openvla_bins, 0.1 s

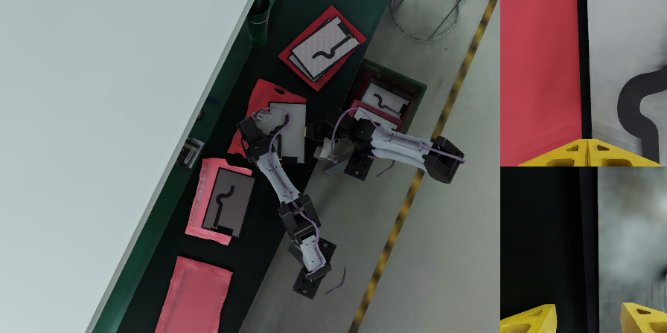R 218 -117 1483, -66 4 75, -74 -13 -66, 34. L 58 -112 1462, 21 -32 92, 98 4 -21, 0. Camera 1486, 0 -10 -99

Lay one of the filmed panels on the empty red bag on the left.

126 128 128 128 128 128 93 128 128 129 129 128 128 0
